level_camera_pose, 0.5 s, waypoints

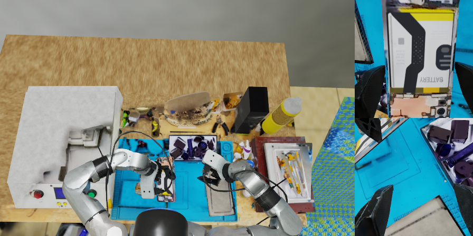R 94 932 147, -65 74 16, 43 19 88, 63. L -43 964 124, 43 89 -15, -89 45 5, 73. Camera 1034, 0 94 34, 100 0 0
R524733287435574516543519588063 L489741281543589485411545505073

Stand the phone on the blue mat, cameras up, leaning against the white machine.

R518730287426567509536528589082 L488732284566575493431564535031
